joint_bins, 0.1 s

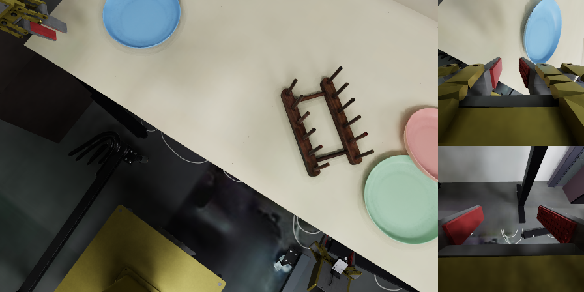R joints -101 89 -105 101 -21 -46 -158, 570 -436 -275, 75 -4 -66, -1 -100 4, 83. L joints -143 -74 92 -101 -44 125 -72, 559 440 97, 37 -35 -86, 62 -60 51, 30. Torso joints 27. Camera 444 -80 717, 17 12 -98, 57 -82 0

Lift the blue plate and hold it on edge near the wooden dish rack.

128 128 128 128 128 128 128 255 128 125 132 136 136 117 126 89 128
